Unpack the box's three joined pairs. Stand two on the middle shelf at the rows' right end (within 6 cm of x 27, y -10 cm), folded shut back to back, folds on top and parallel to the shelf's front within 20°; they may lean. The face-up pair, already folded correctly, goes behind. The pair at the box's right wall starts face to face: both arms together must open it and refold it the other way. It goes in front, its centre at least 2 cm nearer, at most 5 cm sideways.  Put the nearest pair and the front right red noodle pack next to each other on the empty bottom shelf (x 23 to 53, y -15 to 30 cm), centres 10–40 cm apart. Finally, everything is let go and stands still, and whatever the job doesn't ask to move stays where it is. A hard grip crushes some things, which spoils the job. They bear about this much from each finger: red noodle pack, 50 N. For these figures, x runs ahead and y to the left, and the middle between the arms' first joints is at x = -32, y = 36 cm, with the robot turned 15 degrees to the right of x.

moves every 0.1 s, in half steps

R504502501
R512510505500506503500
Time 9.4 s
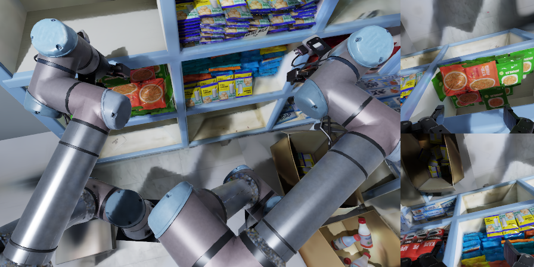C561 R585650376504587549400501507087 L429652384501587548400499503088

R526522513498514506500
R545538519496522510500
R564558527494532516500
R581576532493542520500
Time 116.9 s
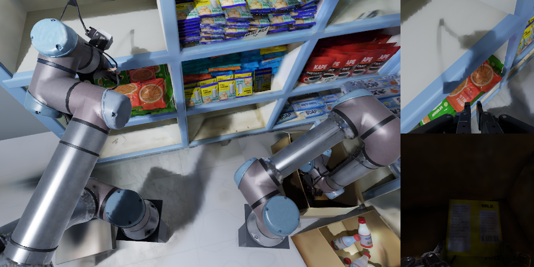C561 R641830325488581442401495513082 L429652384501588547585524453012

R504456496
R504454498
R504454498
R504464498
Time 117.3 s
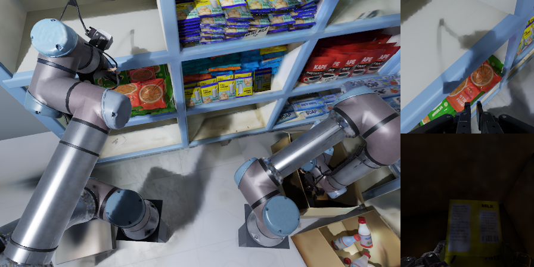C561 R641825325488581442401495513082 L429652384501588547585524453012

R504474498
R503484500
R503490500
R503494500
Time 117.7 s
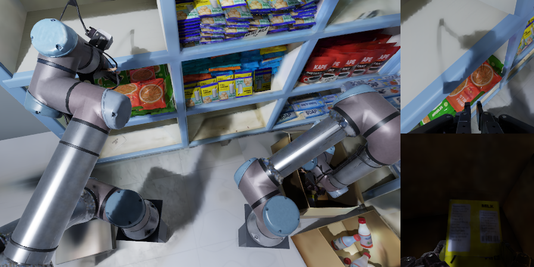C561 R641823324488581442401495514082 L429652384501588547585524453012

hold
hold
hold
hold
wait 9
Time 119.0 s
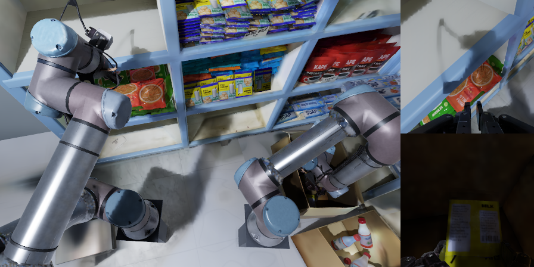C561 R641823324488581442401495514082 L429652384501588547585524453012

R503494505501502499490
R508478518502506491490
R517452539507512483490
R524418564512520471490
R528384589520528459490
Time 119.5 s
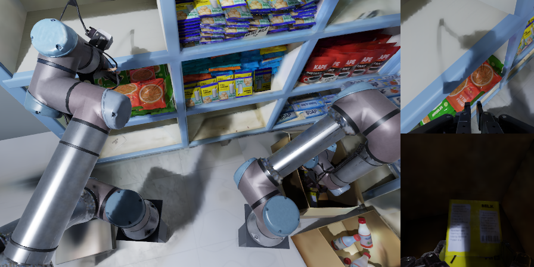C561 R642820327490582444401499517082 L429652384501588547585524453012

R528350610525536450490
R520322628533544441490
R508298638540552439490
R493280644547556438490
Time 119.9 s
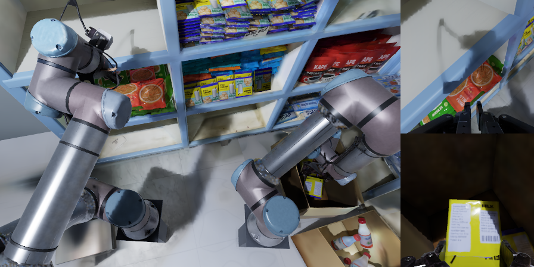C561 R646798343502590456409519536082 L429652384501588547585524453012

R488326610540544452490
R471320608545546455490
R455314605548548457490
R439298609557552457490
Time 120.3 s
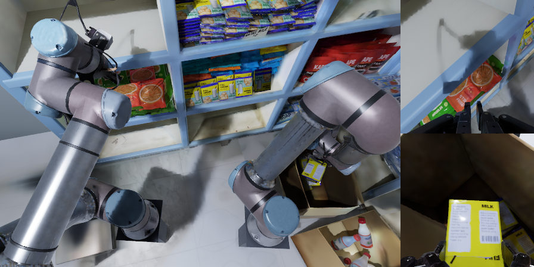C561 R644779355513595470421528555082 L429652384501588547585524453012

R423290605563556459490
R409294596566554465490
R403308582565552472490
R403328567561546476490
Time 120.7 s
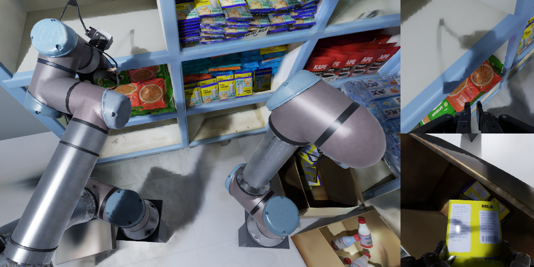C561 R635754367524597490441523577082 L429652384501588547585524453012

R410354551554540484490
R421384537545532489490
R441416525534522492490
R460446515522514496490
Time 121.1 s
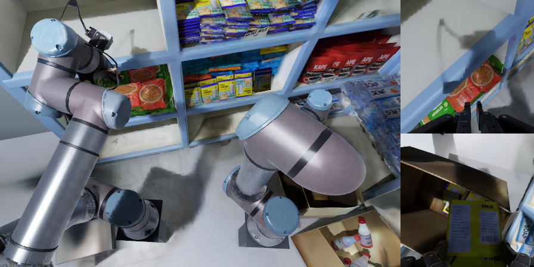C561 R624736374531595508456507589082 L429652384501588547585524453012

R476468509513508498490
R486484504507504498490
R493492502
R496496502
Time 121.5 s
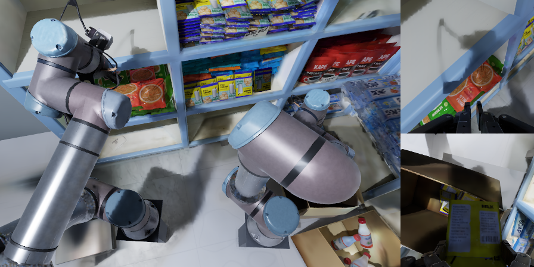C561 R622734374532594511458504591082 L429652384501588547585524453012

hold
hold
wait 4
R495508506
R476530527500502506490
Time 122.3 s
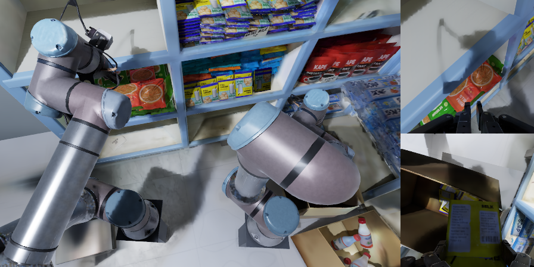C561 R622733375532594511458503591082 L429652384501588547585524453012

R447564554502506510490
R409606585501508514490
R366648606503512518490
R323686613500514521490
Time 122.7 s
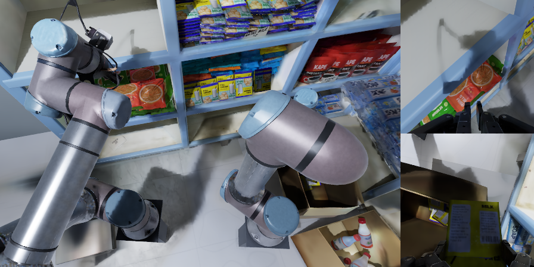C561 R612744384528595511461501592082 L429652384501588547585524453012

R351656587500512516490
R326676573497514516490
R308690554495516514490
R345652536495512512490
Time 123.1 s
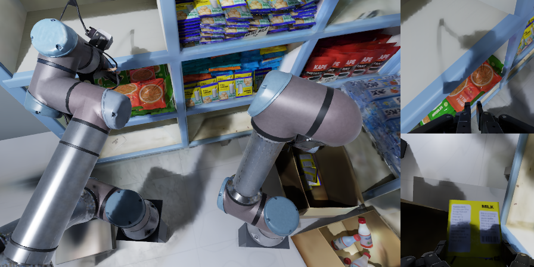C561 R591765394521597509466499594082 L429652384501588547585524453012

R330664520494512510490
R332662503494512510490
R338656490493512507490
R367630484495510506490
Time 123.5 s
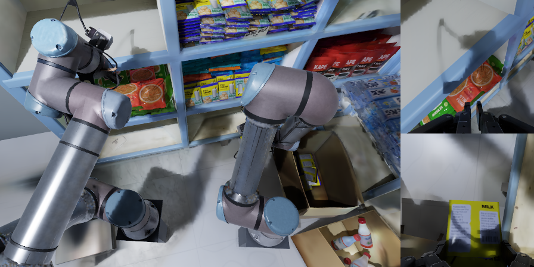C561 R571784395518598506471500596082 L429652384501588547585524453012

R408592486496508504490
R446556489
R471530493
R487516497
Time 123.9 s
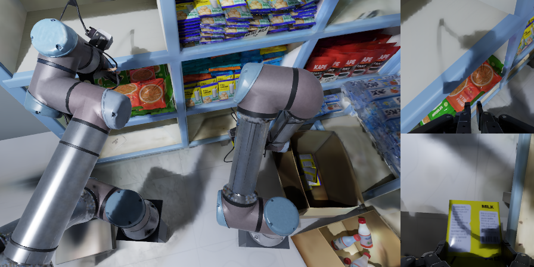C561 R563792394517599504474500596082 L429652384501588547585524453012

R494508498
R496504499
R499504499
hold
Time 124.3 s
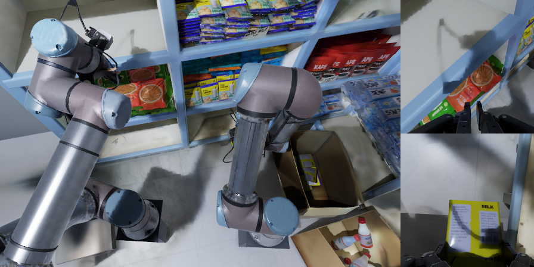C561 R562793394516599504474501597082 L429652384501588547585524453012

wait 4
R500500503
R501502508503504500490
R500506521506512500490
R498514533510520501490
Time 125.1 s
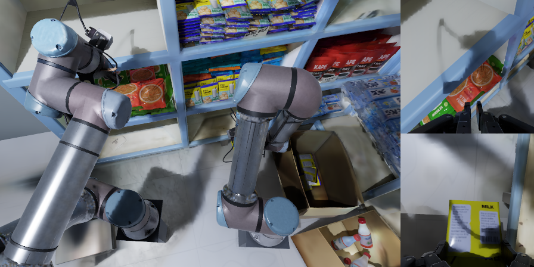C561 R562794395516599504476500597082 L429652384501588547585524453012

R497520546514528502490
R494528558517538505490
R493534571522546506490
R491540580525552508490
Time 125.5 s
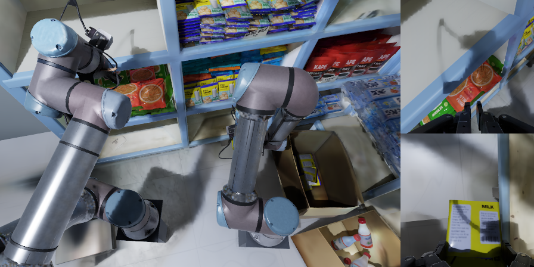C561 R562797401516598509490493599082 L429652384501588547585524453012

R490546590528560511490
R487552596531564514490
R485558602534570516490
R482562604535574521490
